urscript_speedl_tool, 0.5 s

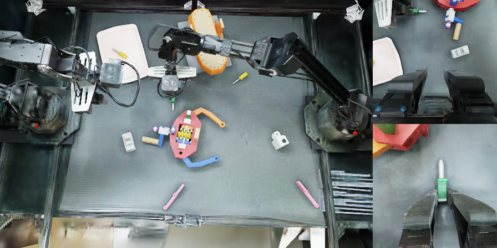R -37 926 366, 0 86 -51, -100 1 2, 11. L -213 738 292, 32 95 0, -2 0 -100, 24. Camera 937, 1 96 28, 100 -1 0

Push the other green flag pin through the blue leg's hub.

speedl(in_tool([0.085, -0.009, -0.071, 0.03, -0.35, -0.05]), a=5) # right
rq_move(255) # right
speedl(in_tool([0.000, 0.000, 0.000, 0.00, 0.00, 0.00]), a=5) # left
rq_move(166) # left
